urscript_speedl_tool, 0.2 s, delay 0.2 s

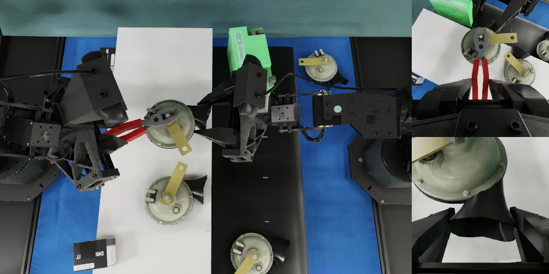R -9 538 195, -88 46 11, 12 0 99, 47. L -139 476 146, 43 88 21, 42 1 -91, 27. Camera 811, 0 96 28, 100 0 0

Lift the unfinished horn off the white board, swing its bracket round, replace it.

speedl(in_tool([0.005, 0.012, -0.001, 0.00, 0.00, 0.00]), a=5) # right
rq_move(245) # right
speedl(in_tool([0.002, 0.002, -0.001, -0.03, -0.04, 0.03]), a=5) # left
rq_move(88) # left
